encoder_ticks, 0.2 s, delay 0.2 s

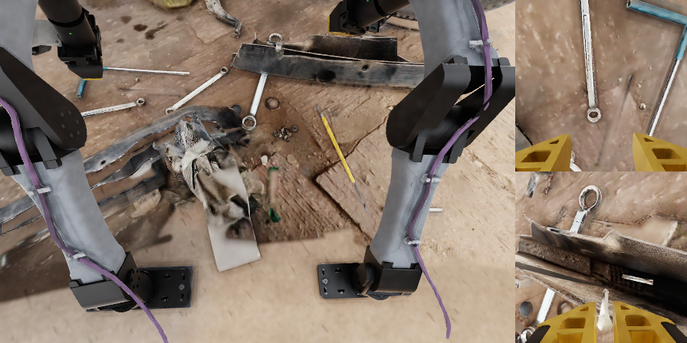R joints -4 141 145 -67 -26 -3, 570 -204 166, 43 41 -80, 18 -91 -37, 7. L joints 9 138 140 -86 -14 -93, 471 353 156, 6 26 -96, 97 20 11, 37. Camera 59 4 584, 33 -3 -94, -3 -100 2
2002,3658,3700,1286,1748,2019,7,2147,3619,3640,1068,1889,993,37

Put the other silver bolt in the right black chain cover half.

2001,3644,3678,1299,1745,2020,1,2152,3616,3633,1034,1842,977,38
